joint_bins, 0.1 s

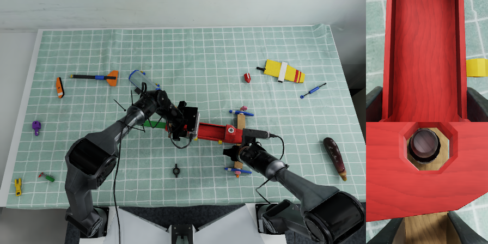R joints 29 82 -29 -22 30 57, 219 -218 32, 28 -4 -96, -16 -99 0, 30. L joints -32 116 -85 -37 56 87, 303 -31 79, -12 -48 -87, -98 18 4, 58. Camera 6 0 928, 36 -1 -93, -2 -100 0

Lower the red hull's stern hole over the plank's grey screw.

128 128 128 128 128 128 42 128 128 128 128 128 128 111
